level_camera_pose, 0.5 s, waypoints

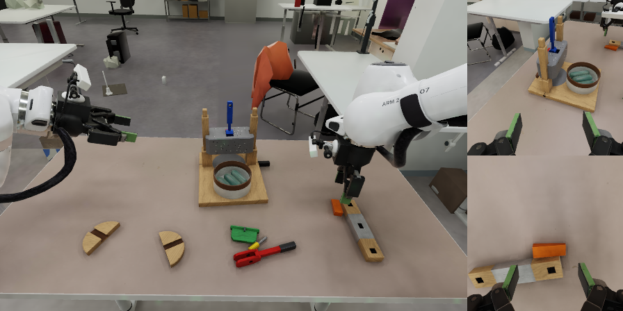R 310 498 497, -2 100 -7, 17 7 98, 76. L -244 343 548, 79 44 42, 47 0 -88, 81. Camera 563, 2 61 79, 100 -3 0
R578625374498600493517507598076 L439586387579544542547500412081

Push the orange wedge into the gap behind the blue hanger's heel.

R578637374498600493516508598076 L439586387579544542547500412082
